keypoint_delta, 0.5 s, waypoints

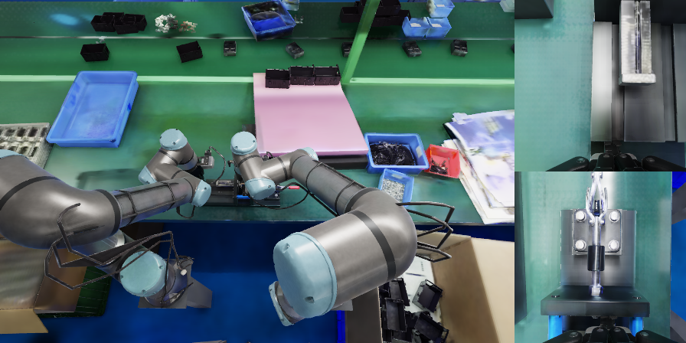R -42 952 456, 0 100 0, 0 0 -100, 0. L -228 999 503, 13 99 -1, 0 -1 -100, 0. Camera 1039, 0 87 49, 100 0 0

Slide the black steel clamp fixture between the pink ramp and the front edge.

R503496500500500499500500499 L501498500502499497503499506
